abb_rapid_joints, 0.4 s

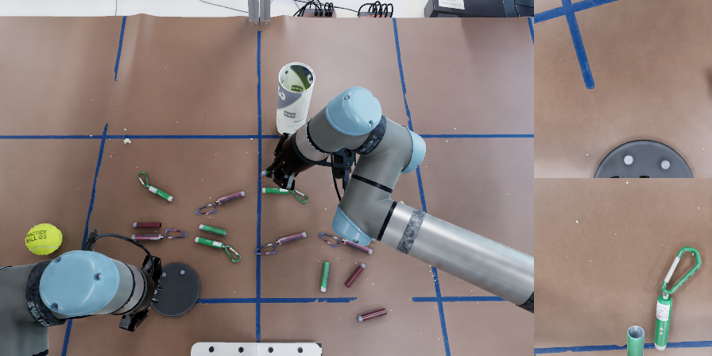R joints 34 -51 77 -50 120 170, 481 -42 52, 3 42 -91, -100 6 0, 11. L joints -13 -103 -118 -95 -98 -156, 218 207 50, 0 0 -100, 96 -28 0, 22. Camera 186 -20 795, 35 -1 -94, -2 -100 1
T_ROB_R: MoveAbsJ [34.3,-51.5,77.2,-50.3,120.0,169.8], vmax, fine, tool0;
T_ROB_R: g_MoveTo 11.2;
T_ROB_L: MoveAbsJ [-12.5,-102.9,-117.9,-94.7,-98.3,-155.9], vmax, fine, tool0;
T_ROB_L: g_MoveTo 22.2;

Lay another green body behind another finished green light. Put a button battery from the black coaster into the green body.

T_ROB_R: MoveAbsJ [33.9,-50.9,74.0,-47.8,120.0,169.1], vmax, fine, tool0;
T_ROB_R: g_MoveTo 0.0;
T_ROB_L: MoveAbsJ [-12.5,-103.0,-117.9,-94.7,-98.3,-155.9], vmax, fine, tool0;
T_ROB_L: g_MoveTo 22.7;
